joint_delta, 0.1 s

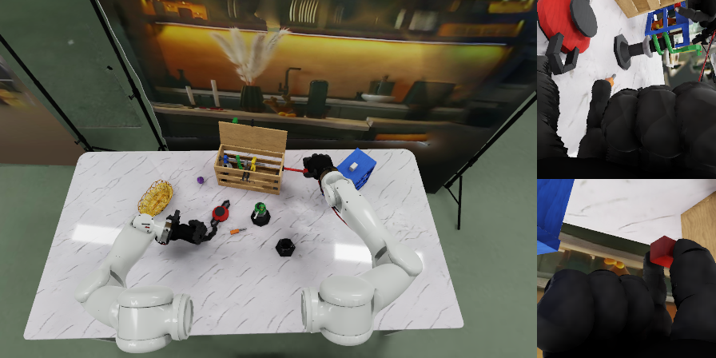R joints -53 -43 39 -82 -36 10 11, 587 -228 138, 15 63 -76, -97 23 0, 16, tips 4 -132 190, 6 -170 191, 10 -130 121, 20 -128 110, 29 -125 98. L joints 69 -43 -44 -64 146 33 81, 403 176 52, 73 -43 -53, -44 -89 12, 43, tips -51 128 184, -47 192 185, -16 137 116, -2 136 108, 9 134 100. Camera -108 -41 1298, 50 -2 -87, -4 -100 0

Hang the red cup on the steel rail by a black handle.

R500500500500500500500484t500500500i500500500 L500500500500500500500503t501501500i501499500
